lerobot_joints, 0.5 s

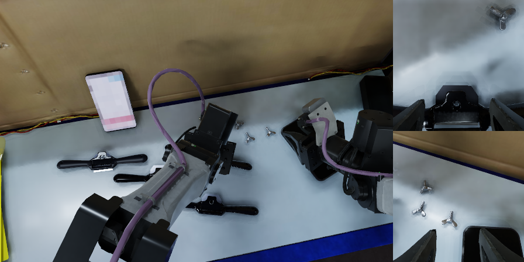R joints -12 93 27 26 -31 -23, 368 -220 79, 75 36 -55, 43 -90 -1, 37. L joints -37 117 69 -15 -5 -9, 377 -33 33, 42 -21 -88, -44 -90 0, 58. Camera 112 50 739, 41 -8 -91, -19 -98 0
{"right_j1.pos": -12.2, "right_j2.pos": 92.8, "right_j3.pos": 27.4, "right_j4.pos": 25.6, "right_j5.pos": -30.6, "right_j6.pos": -22.6, "right_grip.pos": 41, "left_j1.pos": -36.5, "left_j2.pos": 116.6, "left_j3.pos": 68.7, "left_j4.pos": -14.5, "left_j5.pos": -5.1, "left_j6.pos": -9.4, "left_grip.pos": 64}

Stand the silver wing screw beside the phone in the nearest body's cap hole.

{"right_j1.pos": -12.2, "right_j2.pos": 92.8, "right_j3.pos": 27.4, "right_j4.pos": 25.6, "right_j5.pos": -30.6, "right_j6.pos": -22.6, "right_grip.pos": 41, "left_j1.pos": -36.8, "left_j2.pos": 108.8, "left_j3.pos": 67.6, "left_j4.pos": -20.5, "left_j5.pos": -5.6, "left_j6.pos": -9.6, "left_grip.pos": 65}
